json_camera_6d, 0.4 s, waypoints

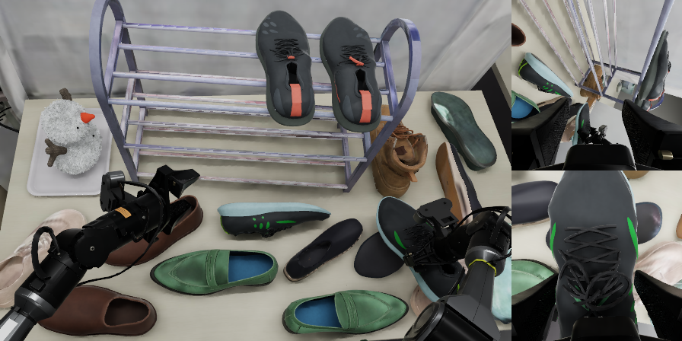R 383 183 955, -13 32 94, 93 -29 23, 95. L -127 37 779, 57 -34 74, 29 -77 -57, 68. Camera 1046, 9 -44 -90
{"right": {"position": [0.383, 0.183, 0.955], "rotation": [-0.345, -0.902, 0.259, 0.930, -0.290, 0.227], "gripper": 0.095}, "left": {"position": [-0.127, 0.037, 0.779], "rotation": [-0.766, -0.544, 0.343, 0.288, -0.767, -0.573], "gripper": 0.068}}

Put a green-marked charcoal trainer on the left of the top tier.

{"right": {"position": [0.390, 0.171, 0.931], "rotation": [-0.331, -0.914, 0.235, 0.937, -0.291, 0.192], "gripper": 0.054}, "left": {"position": [-0.127, 0.038, 0.779], "rotation": [-0.770, -0.539, 0.342, 0.286, -0.770, -0.571], "gripper": 0.068}}
